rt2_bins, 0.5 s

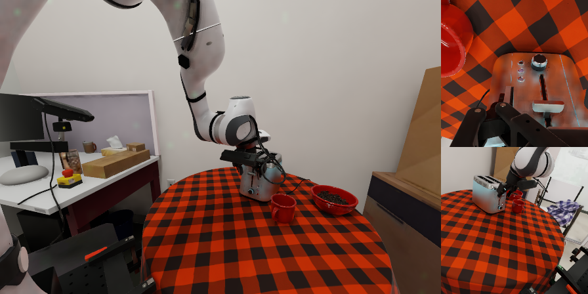R 665 37 132, 33 7 -94, -20 98 0, 80. Camera 139 -330 422, 67 70 -25, 72 -69 -1

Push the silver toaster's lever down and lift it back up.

0 128 128 128 128 128 128 29
